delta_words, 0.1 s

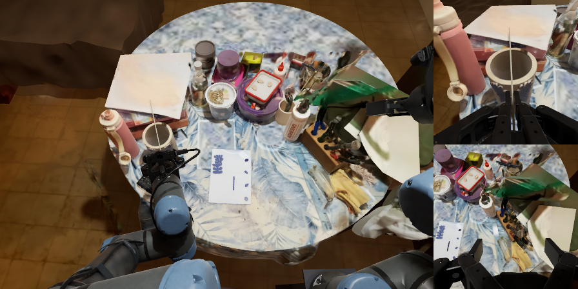R 373 522 353, -3 88 48, 100 1 4, 88. L -192 786 372, -27 57 77, 96 7 28, 6. Camera 940, -2 89 46, 100 2 0

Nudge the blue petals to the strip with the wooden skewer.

L right 0 tipaway 0 close 6
